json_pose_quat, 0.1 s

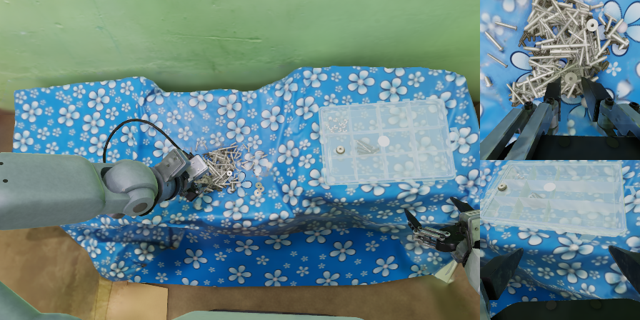R 294 -329 105, 78 22 -59, 26 -97 -3, 101. L 366 182 10, 28 -25 -93, -76 -64 -5, 25. Camera 140 2 873, 31 9 -95, 2 -100 -9
{"right": {"position": [0.294, -0.329, 0.105], "rotation": [0.072, -0.885, -0.108, -0.447], "gripper": 0.101}, "left": {"position": [0.366, 0.182, 0.010], "rotation": [0.056, 0.887, -0.419, 0.183], "gripper": 0.025}}

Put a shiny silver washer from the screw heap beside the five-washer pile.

{"left": {"position": [0.367, 0.184, 0.007], "rotation": [0.056, 0.887, -0.420, 0.184]}}
